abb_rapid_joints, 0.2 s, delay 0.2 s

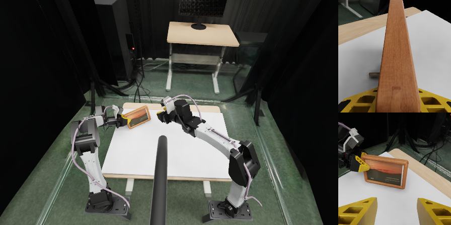R joints 39 106 87 -5 -7 -3, 426 60 277, 63 67 -40, 73 -69 0, 39. L joints 17 130 85 -17 69 40, 495 296 100, 43 -84 -32, -79 -52 32, 22. Camera -117 21 914, 64 0 -76, 3 -100 3
T_ROB_R: MoveAbsJ [38.6,106.3,87.2,-4.9,-7.0,-3.3], vmax, fine, tool0;
T_ROB_R: g_MoveTo 39.4;
T_ROB_L: MoveAbsJ [16.7,129.6,85.2,-16.6,69.5,39.7], vmax, fine, tool0;
T_ROB_L: g_MoveTo 21.9;

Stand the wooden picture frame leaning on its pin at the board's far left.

T_ROB_R: MoveAbsJ [38.6,106.3,87.4,-4.9,-7.0,-3.3], vmax, fine, tool0;
T_ROB_R: g_MoveTo 39.7;
T_ROB_L: MoveAbsJ [16.9,129.9,86.3,-18.9,69.1,41.1], vmax, fine, tool0;
T_ROB_L: g_MoveTo 57.8;
